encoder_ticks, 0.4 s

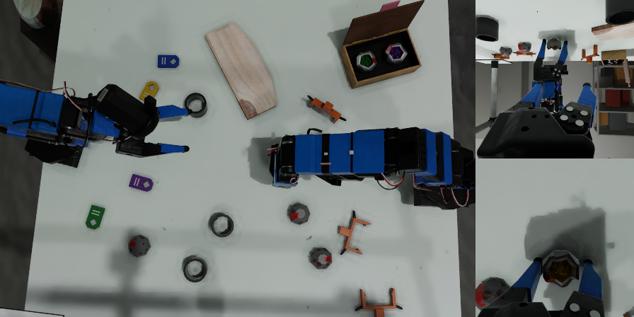R joints 0 48 -21 65 -93, -9 -67 18, -1 -4 -100, 100 -3 -1, 45. L joints -6 -65 76 15 93, 3 103 123, -2 -90 -44, 100 -2 -1, 49. Camera -118 1 722, 16 2 -99, 12 -99 0
2052,2595,1809,2788,995,45,1978,1314,2910,2218,3110,49

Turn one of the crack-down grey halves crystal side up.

2050,2524,1794,2867,994,46,1978,1314,2910,2218,3110,50
